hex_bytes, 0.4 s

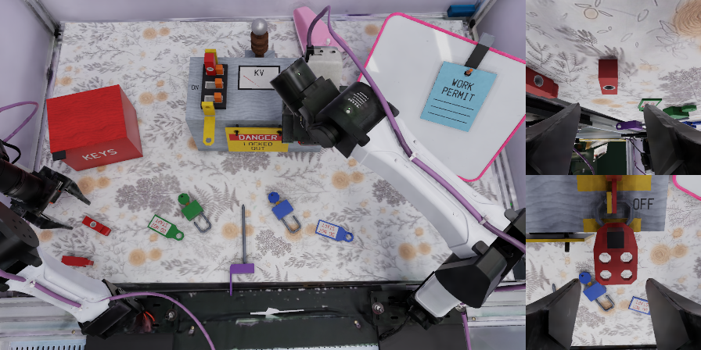R 90 674 311, 1 84 54, 100 0 0, 61. L -414 837 185, 30 94 -14, 46 -1 89, 56. Camera 893, 0 95 31, 100 0 0

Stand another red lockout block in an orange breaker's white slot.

8008008008008008004D58017FF7FC8008008005CE
